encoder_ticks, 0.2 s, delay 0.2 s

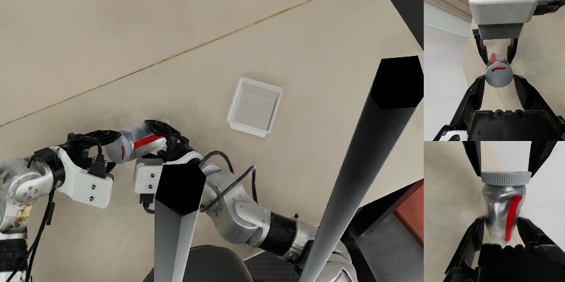R joints -29 -19 36 -19 -33 43 21, 361 -13 88, 84 42 -35, 52 -43 74, 53. L joints -58 43 -28 26 5 -39 -68, 346 44 131, 21 -77 -60, -51 44 -74, 50. Camera -20 19 1078, 32 -12 -94, -36 -93 0
1723,1833,2452,1831,1678,2534,2292,53,1388,2540,1735,2346,2107,1607,1278,50

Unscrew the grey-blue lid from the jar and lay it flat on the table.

1724,1832,2451,1831,1680,2533,2298,12,1423,2546,1744,2229,2030,1894,1247,8
